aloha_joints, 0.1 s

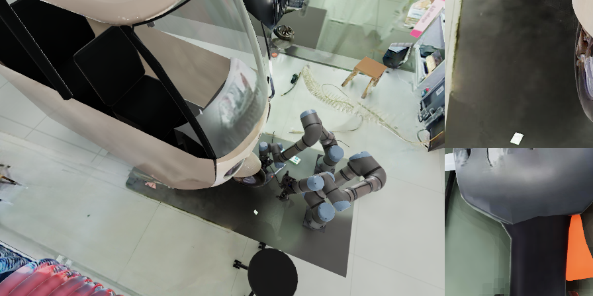R joints -63 -130 -113 -35 103 -119, 492 -79 21, -21 15 -97, 57 82 0, 43. L joints -44 -53 -111 -86 70 41, 369 311 563, 47 1 -88, 2 -100 1, 87. Camera 517 887 1934, 19 -46 -87, -93 -37 0
[-0.762, -0.921, -1.930, -1.508, 1.227, 0.716, 0.99, -1.101, -2.265, -1.974, -0.603, 1.800, -2.081, 0.49]

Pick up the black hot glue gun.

[-0.762, -0.921, -1.930, -1.508, 1.227, 0.716, 0.99, -1.105, -2.261, -1.984, -0.597, 1.799, -2.084, 0.02]
